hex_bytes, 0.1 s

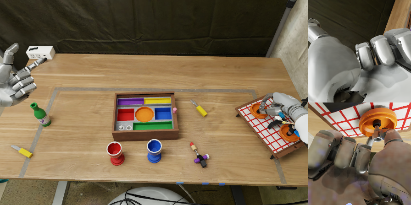R 458 786 553, -26 94 24, -54 6 -84, 17, tips -60 -152 225, -58 -177 226, -31 -147 129, -10 -149 125, 9 -156 118. L -355 447 497, 75 -40 53, 15 88 45, 95, tips -64 112 217, -67 226 217, -20 150 122, 1 151 118, 20 157 110. Camera 889, 0 80 59, 100 0 0

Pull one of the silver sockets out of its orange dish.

7F57F97D37F48527FDFFF800800800800800800800800800800800800800800800800800800800800800000800800800800800800800800800800800800800800800
